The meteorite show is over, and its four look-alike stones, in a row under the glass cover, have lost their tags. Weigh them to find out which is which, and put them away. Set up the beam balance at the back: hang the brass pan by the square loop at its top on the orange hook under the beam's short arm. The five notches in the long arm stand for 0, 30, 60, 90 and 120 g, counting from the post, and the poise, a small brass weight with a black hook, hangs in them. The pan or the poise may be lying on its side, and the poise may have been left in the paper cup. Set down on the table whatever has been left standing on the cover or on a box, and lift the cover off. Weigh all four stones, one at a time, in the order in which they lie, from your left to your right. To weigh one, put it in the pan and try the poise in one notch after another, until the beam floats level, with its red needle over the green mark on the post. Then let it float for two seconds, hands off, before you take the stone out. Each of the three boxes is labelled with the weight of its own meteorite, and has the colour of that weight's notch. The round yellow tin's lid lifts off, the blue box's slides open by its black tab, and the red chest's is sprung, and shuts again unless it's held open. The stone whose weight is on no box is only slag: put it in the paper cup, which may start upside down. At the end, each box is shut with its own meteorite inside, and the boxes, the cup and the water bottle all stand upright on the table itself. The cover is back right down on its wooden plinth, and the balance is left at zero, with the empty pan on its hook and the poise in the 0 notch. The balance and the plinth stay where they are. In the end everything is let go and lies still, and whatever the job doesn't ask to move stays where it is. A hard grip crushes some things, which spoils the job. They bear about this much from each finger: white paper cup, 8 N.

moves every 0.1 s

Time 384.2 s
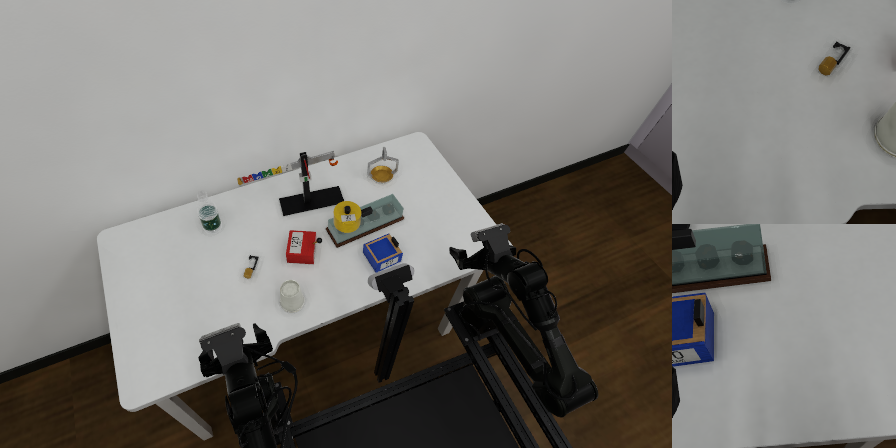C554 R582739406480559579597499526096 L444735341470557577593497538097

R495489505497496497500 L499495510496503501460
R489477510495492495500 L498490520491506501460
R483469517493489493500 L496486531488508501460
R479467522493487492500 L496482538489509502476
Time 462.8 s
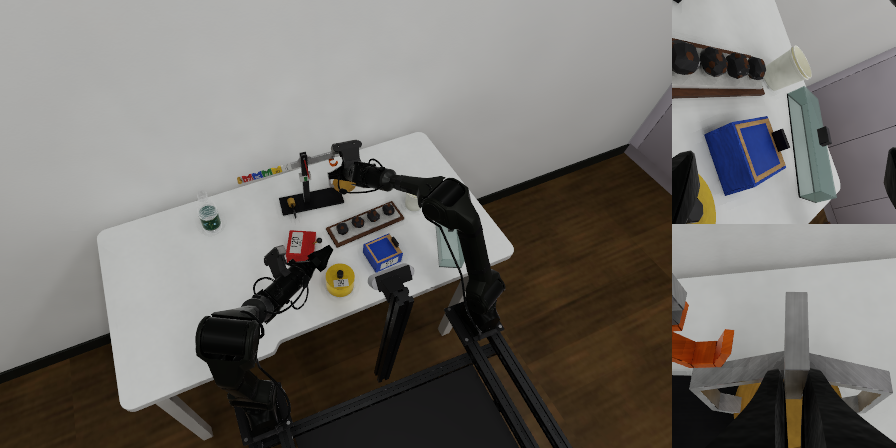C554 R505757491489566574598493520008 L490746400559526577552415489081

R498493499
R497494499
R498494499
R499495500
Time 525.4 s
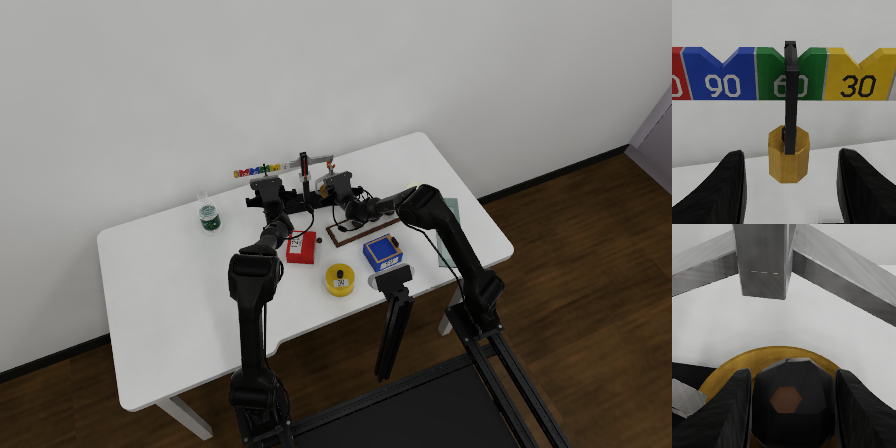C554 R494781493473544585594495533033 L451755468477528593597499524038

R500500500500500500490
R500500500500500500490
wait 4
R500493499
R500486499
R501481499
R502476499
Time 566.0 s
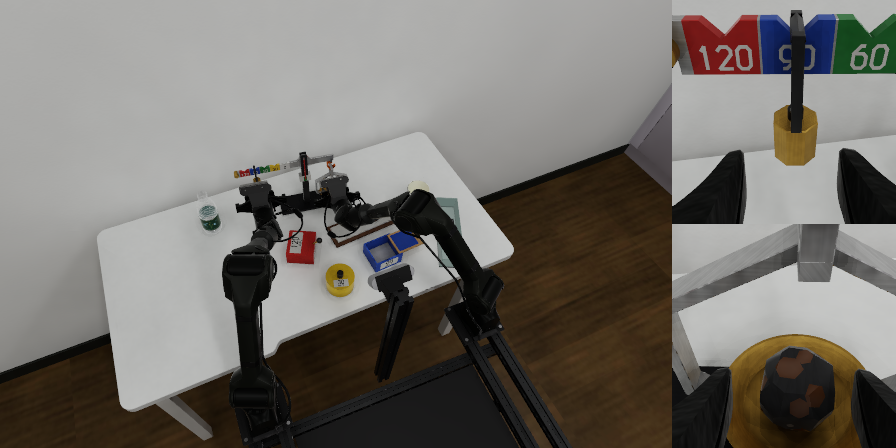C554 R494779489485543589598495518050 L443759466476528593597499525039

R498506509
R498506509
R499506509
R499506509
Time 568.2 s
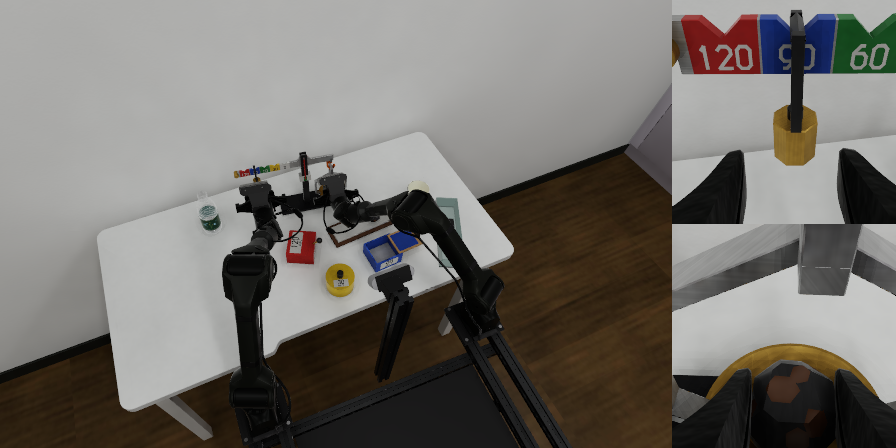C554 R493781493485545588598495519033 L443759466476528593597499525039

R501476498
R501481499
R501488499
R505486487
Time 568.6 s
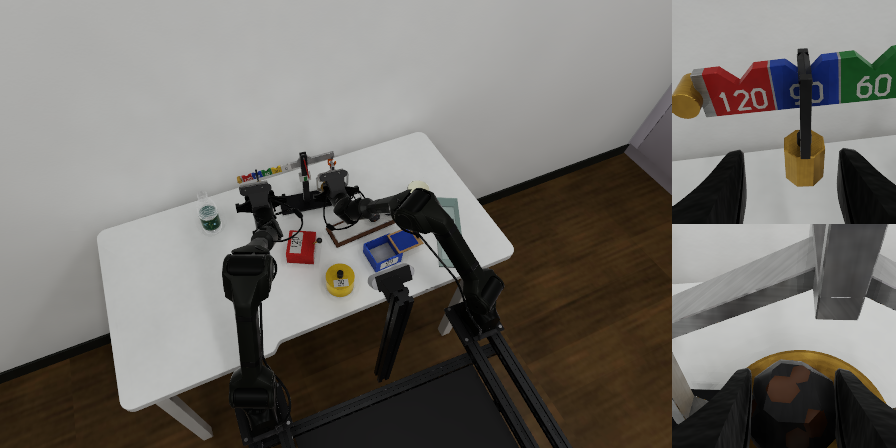C554 R493777492485546588598494519033 L443759466476528593597499525039

R508481475
R508474465
R506470461501500502490
R505473468
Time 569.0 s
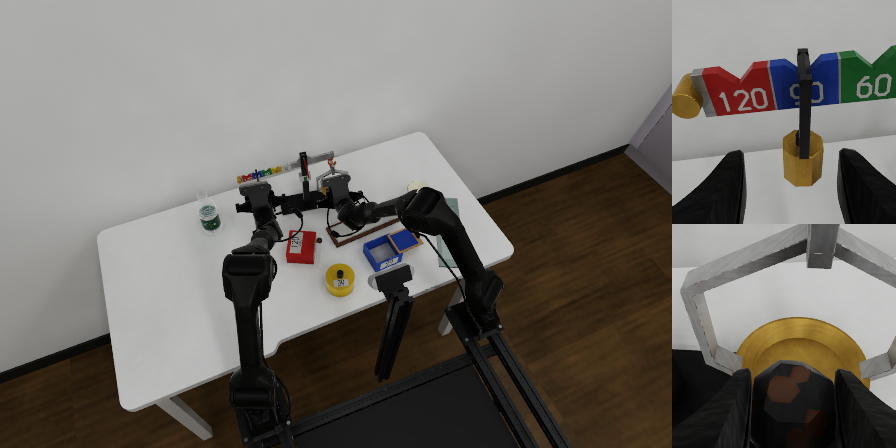C554 R496773482484547587598493521033 L443759466476528593597499525039

R507475467500499502490
R509476465499497502490
R509476462498496502490
R510477460498495503490
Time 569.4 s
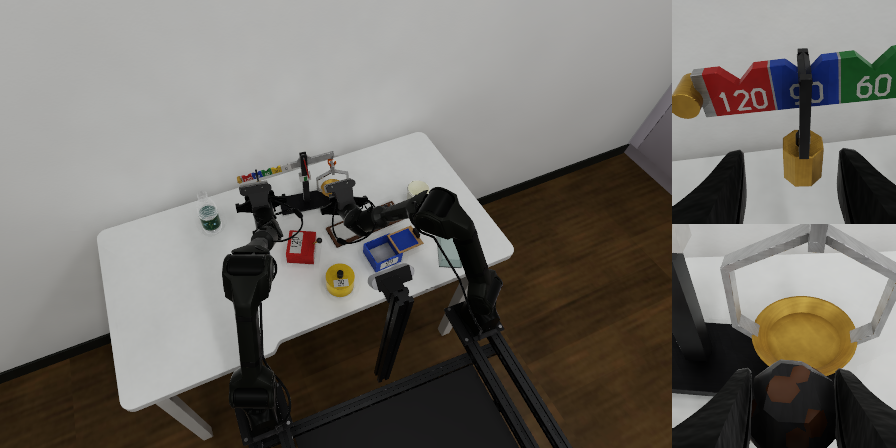C554 R498767471481549585597494525033 L443759466476528593597499525039

R512480459497495503490
R513482459496495503490
R516485459496495502490
R519487459495495502490
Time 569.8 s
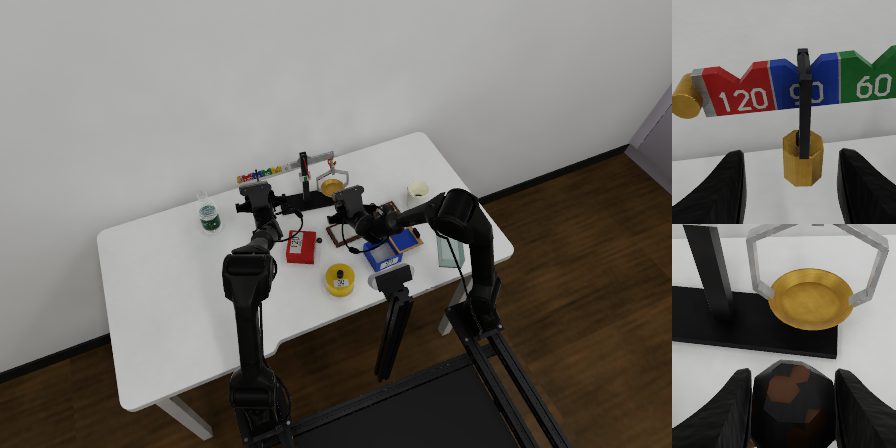C554 R503762457475552582595497531033 L443759466476528593597499525039

R521490461495495502490
R523494462495496501490
R525497463495496501490
R526499464495496501490
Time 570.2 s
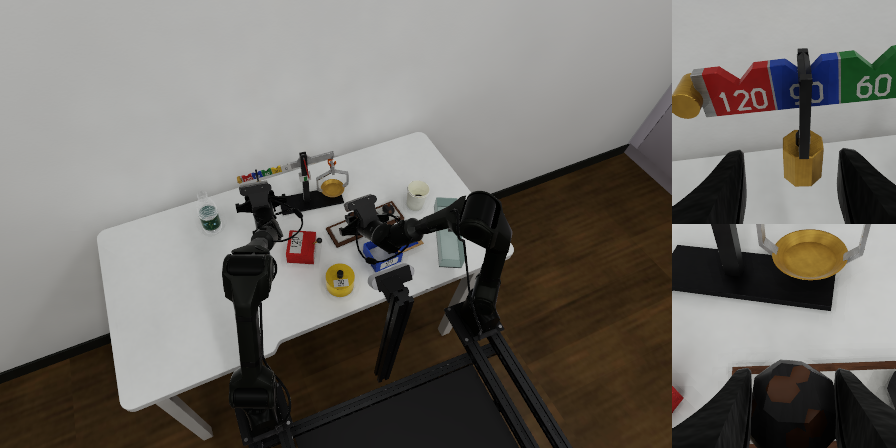C554 R510761445471557577593498536033 L443759466476528593597499525039

R529503467494497500490
R531506468494497499490
R531509470494497498490
R531512474495498497490
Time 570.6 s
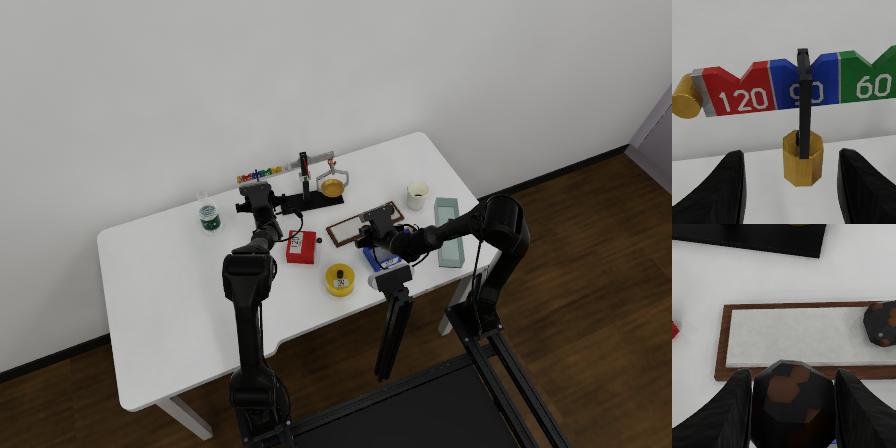C554 R520763435470563572592499539033 L443759466476528593597499525039

R528514479495499497490
R524513484496499497490
R520511487497499497490
R515508489498500498490
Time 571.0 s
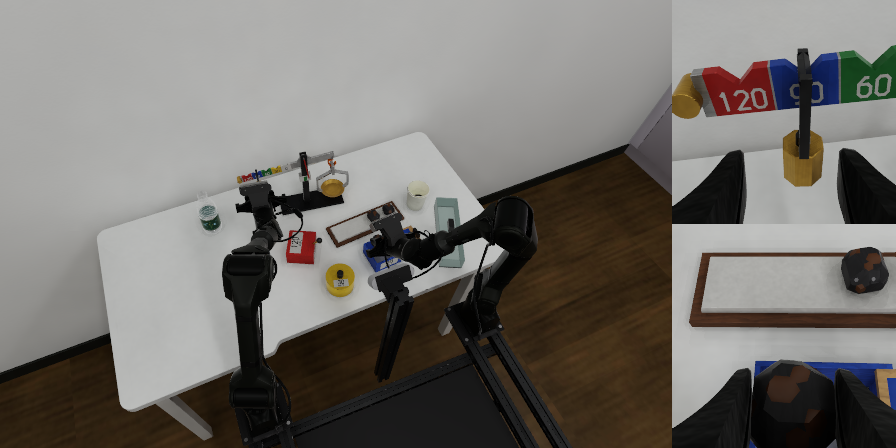C554 R528768430472567569591496540033 L443759466476528593597499525039

R512507492498500498490
R511506494
R510505496499501499490
R509505497499501499490
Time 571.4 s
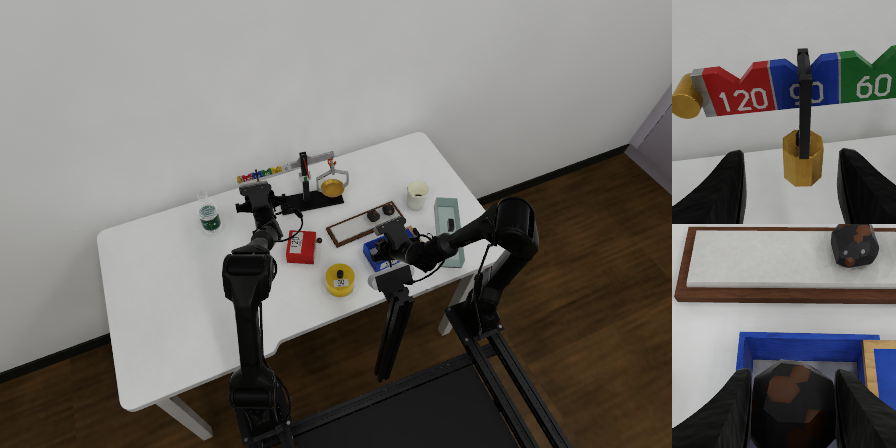C554 R531771429474569567591495540033 L443759466476528593597499525039

R508504497499500498490
R508504497
R508504497499501498490
R506503498
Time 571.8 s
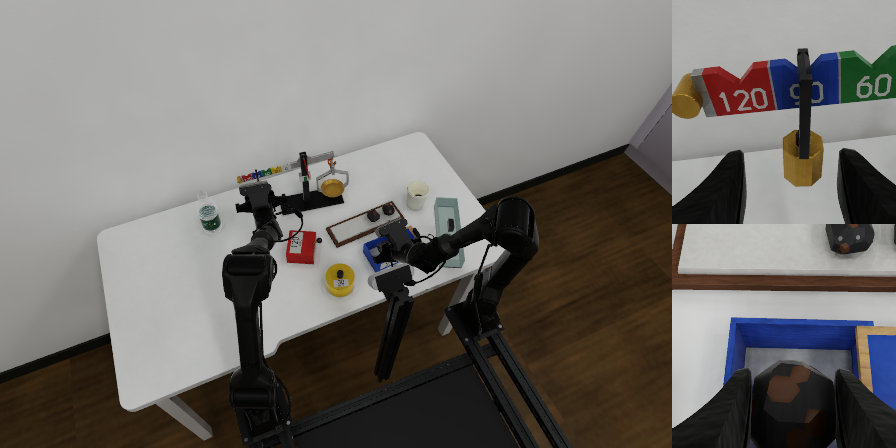C554 R532772428476570567592494540033 L443759466476528593597499525039

R505501499
R504500500
R503500500
R503500499
R503500499
R503500500
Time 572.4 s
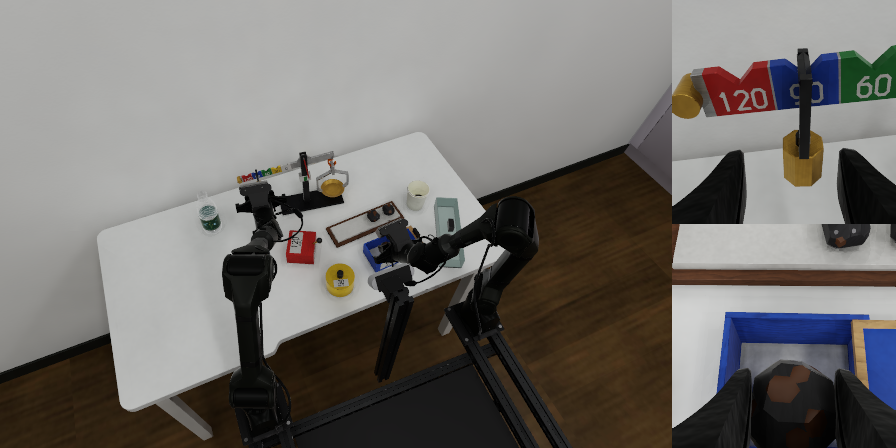C554 R533773428476571566592494539033 L443759466476528593597499525039

R501499500
hold
hold
R499509505
R496519509501500501490
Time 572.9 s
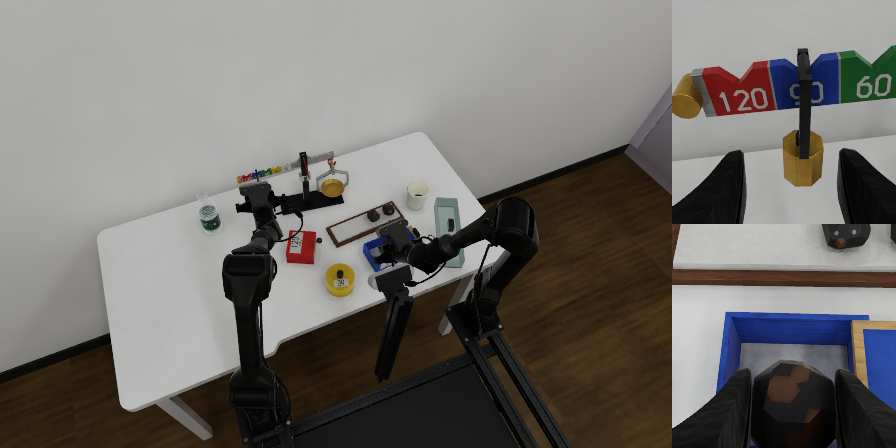C554 R533773428476570567591494540033 L443759466476528593597499525039

R495526511
R495527511
R495525510
R496524509
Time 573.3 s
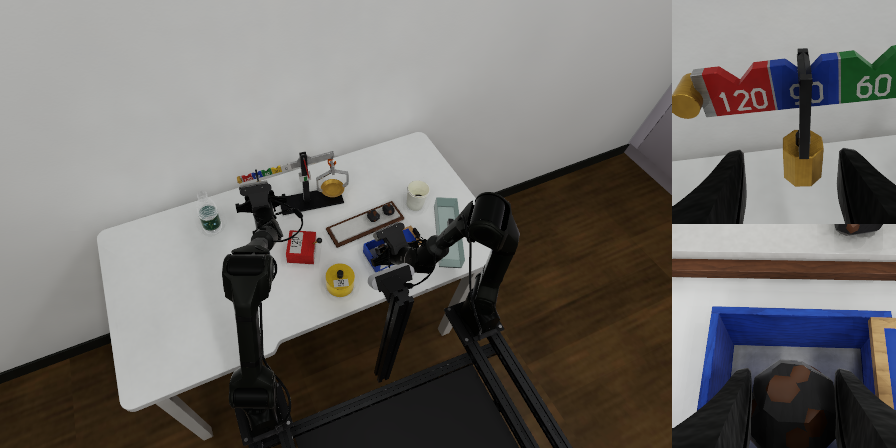C554 R531781431475570567591494540033 L443759466476528593597499525039

R497516507
R498509504
R499504503501500500514
R499502503501501500509
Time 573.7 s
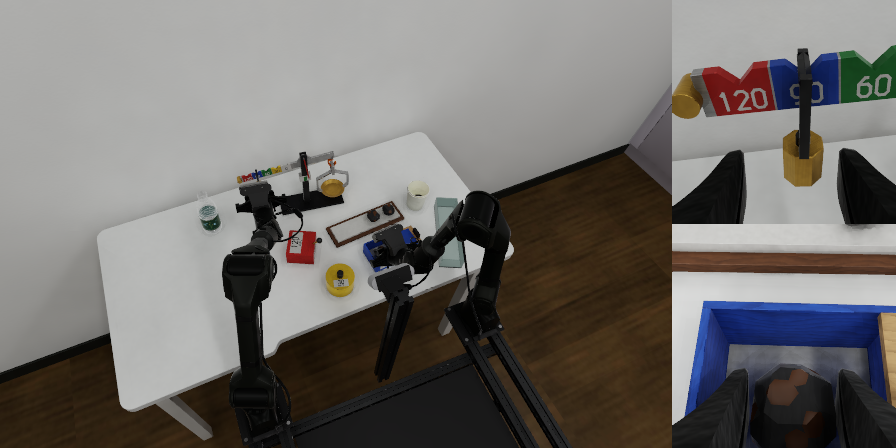C554 R531784432475570567591494540039 L443759466476528593597499525039

R500502502501501500505
R500504501
R500504501
R500502500
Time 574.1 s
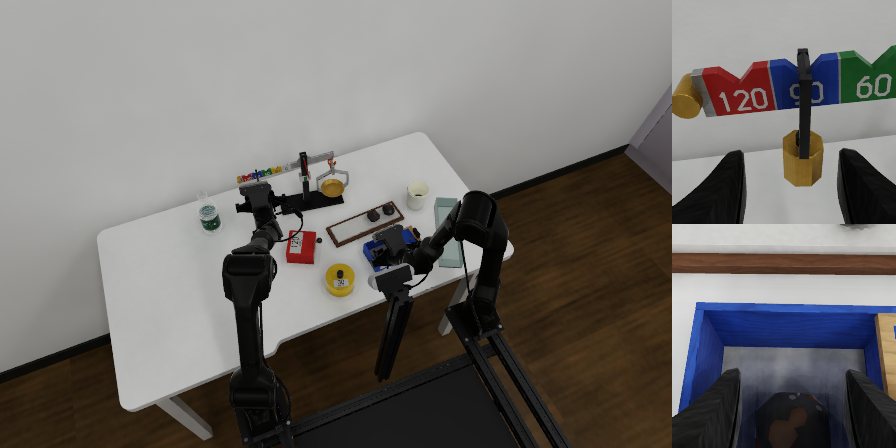C554 R531784432476570568592494539042 L443759466476528593597499525039

R501491496
R503481493
R506467487499499500500
R509459482
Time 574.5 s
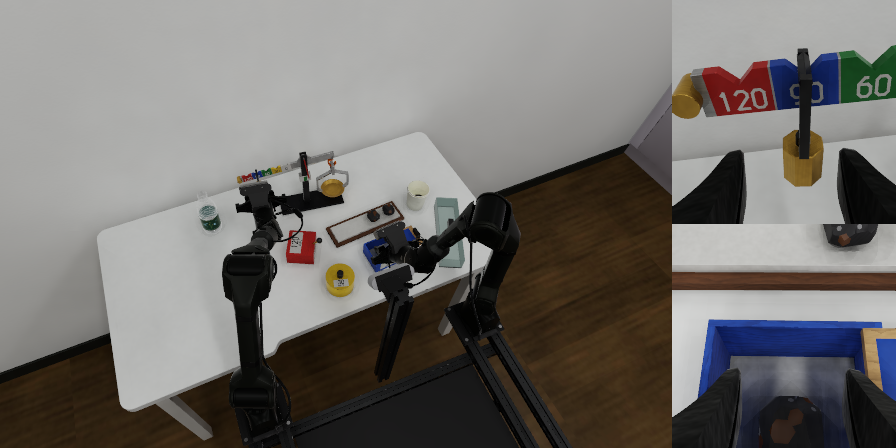C554 R532777431476568569592494539042 L443759466476528593597499525039

R503456490500497505483
R496456500502495512483
R502458514505493517491
R511461523506491518500
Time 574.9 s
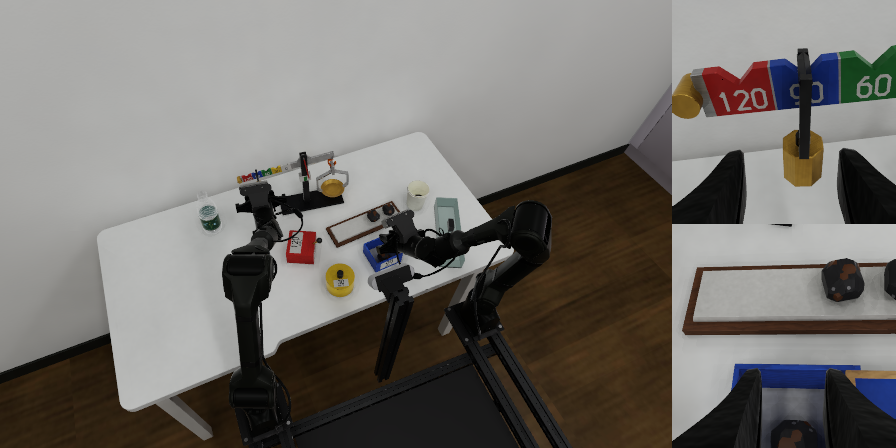C554 R533762433465562570591504542025 L443759466476528593597499525039

R513476516504492511500
R521495507500494502500
R531508502498497495500
R540514503497499493500
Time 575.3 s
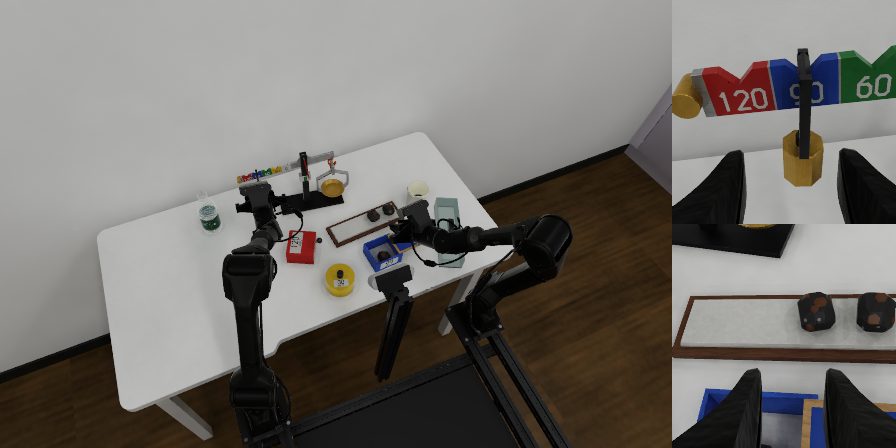C554 R541760438460559570589506546025 L443759466476528593597499525039

R529511500497499495500
R527513498496500493500
R527515497496501492500
R529517498496503491500
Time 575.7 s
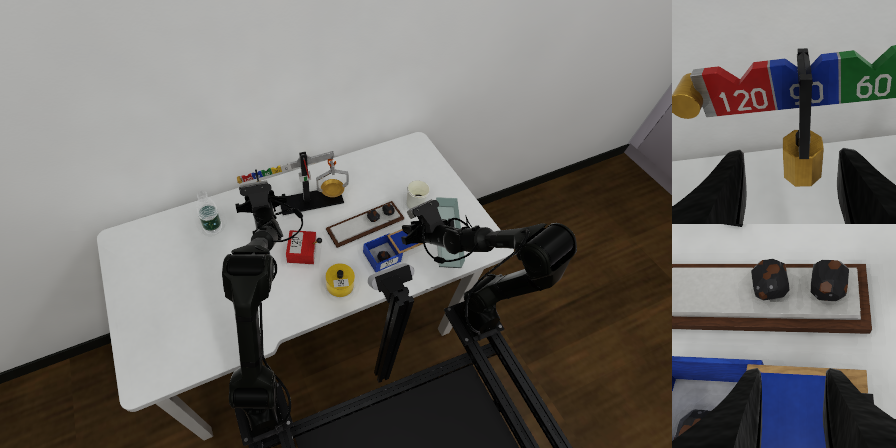C554 R550764438465564568590501544025 L443759466476528593597499525039

R526515497496502492500
R520512497497502494500
R516511496497501495500
R513510496497501496500
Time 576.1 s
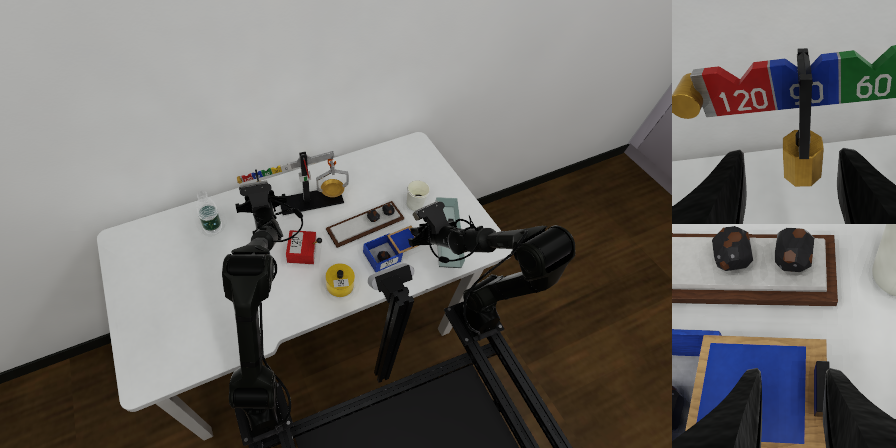C554 R556767439471568567591497542025 L443759466476528593597499525039

R511510496497501496500
R510511496497501496500
R510512495496501496500
R510512496496501496500
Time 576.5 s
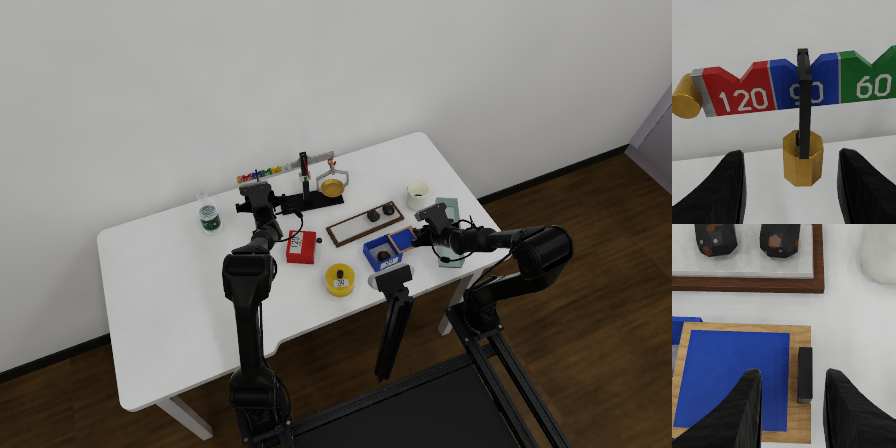C554 R559769439474570567591495541025 L443759466476528593597499525039

R509511496496501497500
R507510495496501497500
R505508495497500498500
R504506495497500498500
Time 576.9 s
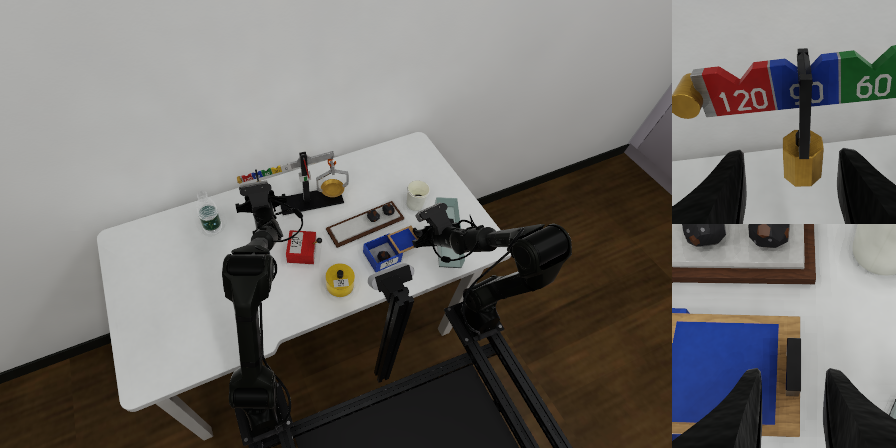C554 R560771439476571566591494540025 L443759466476528593597499525039

R504506495
R503505495
R502505495
R502504496
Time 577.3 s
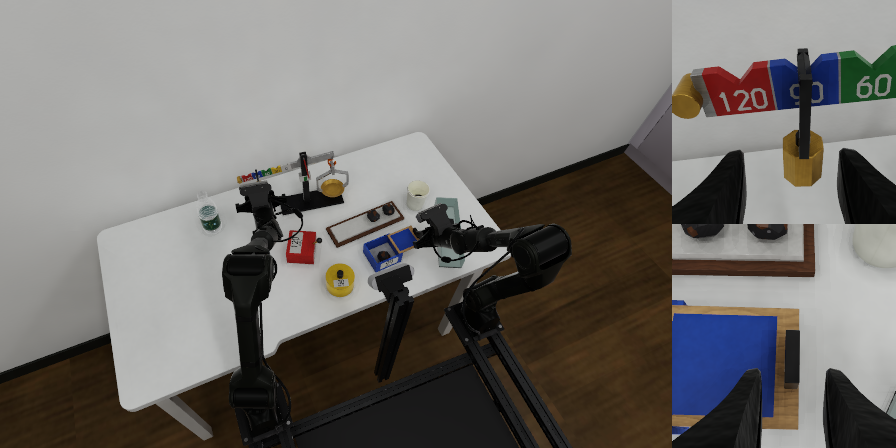C554 R561772438477572565591493540025 L443759466476528593597499525039

R501503497
R501501498
R500501499
hold
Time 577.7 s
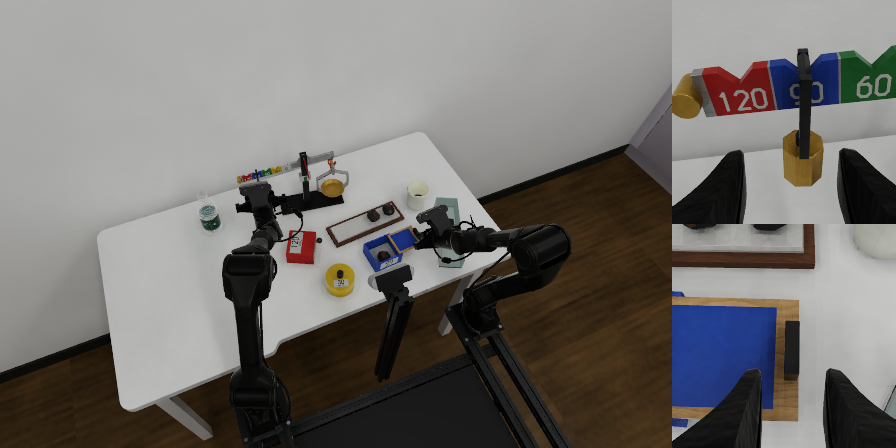C554 R561772437477573564591493540025 L443759466476528593597499525039

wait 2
R497506507
R495512514501500500500
R493513517
R492509519503500502500
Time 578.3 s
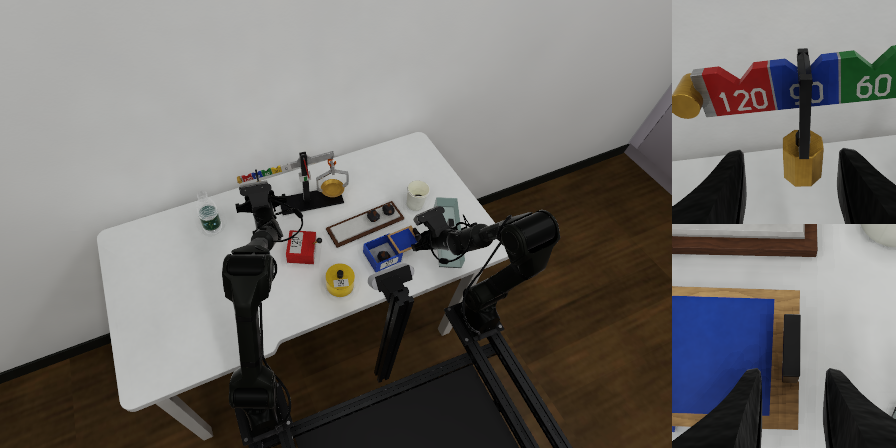C554 R561778439478575563591493541025 L443759466476528593597499525039

R492506518504501502500
R492505517504501502500
R494501513503500502500
R495497510503500502500
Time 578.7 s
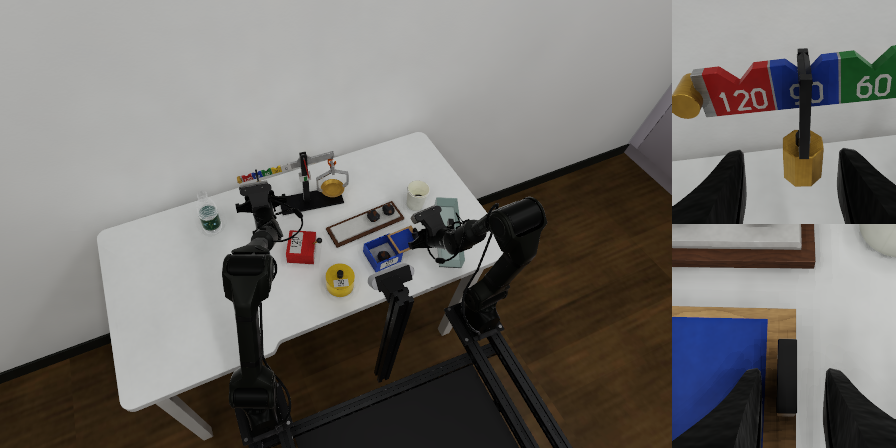C554 R559780443478573564591493540025 L443759466476528593597499525039

R488497502
R481497496
R474497492
R471497490
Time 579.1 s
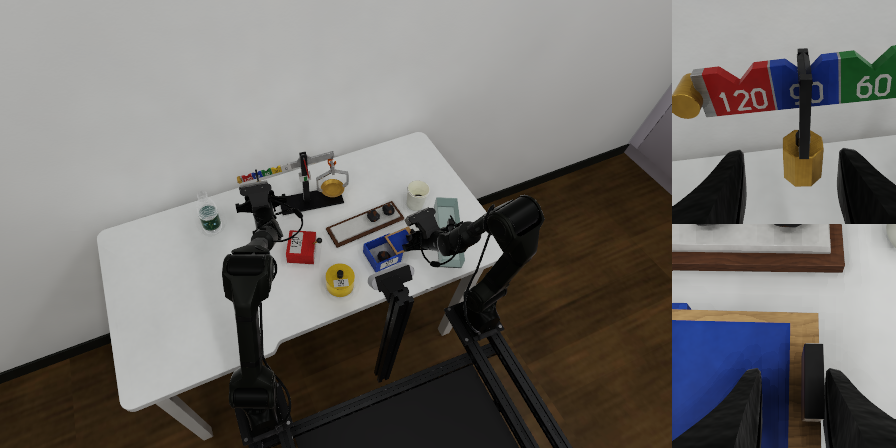C554 R554780440477573564591493540025 L443759466476528593597499525039

R469497490
R468497490
R469497490501501501500
R470497490
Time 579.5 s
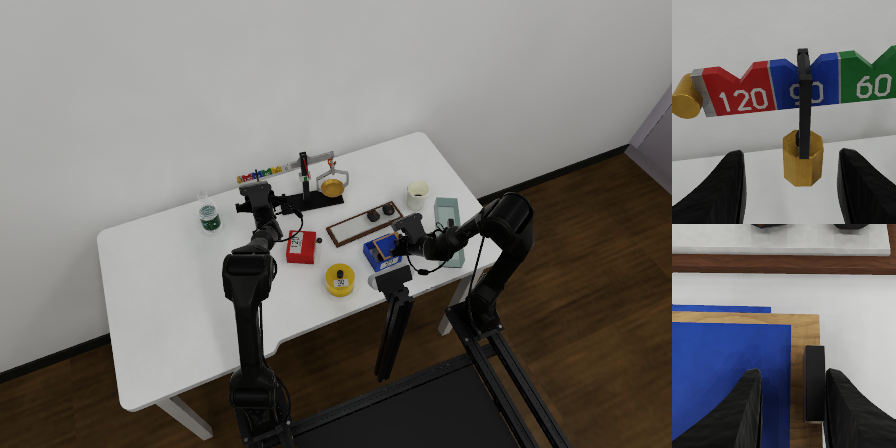C554 R544780436477573564591494540025 L443759466476528593597499525039

R475497492
R480497494
R487497498
R492497501
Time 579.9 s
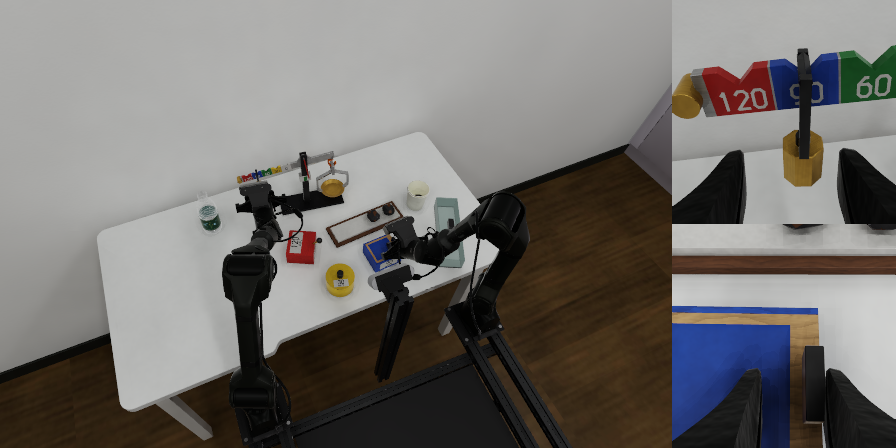C554 R539780434478573565592493538025 L443759466476528593597499525039

R498492497
R501487493500498501500
R503482488
R504481485
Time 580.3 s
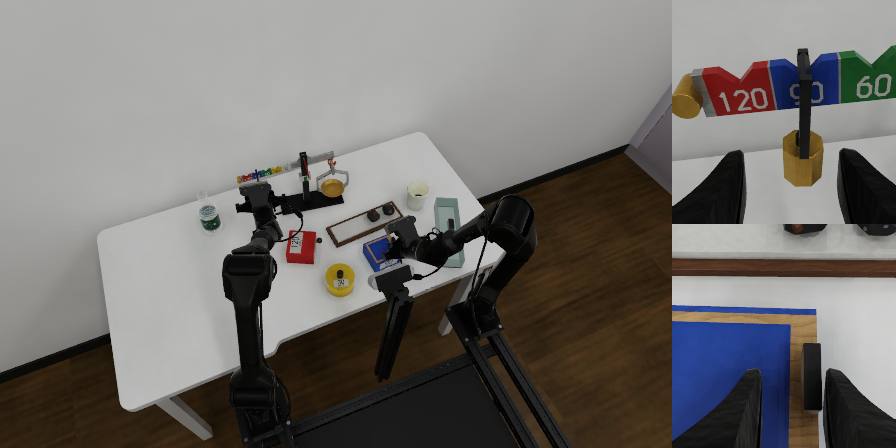C554 R540776432478573565592493539025 L443759466476528593597499525039

R503487489
R501493494
R499496497
R498497498
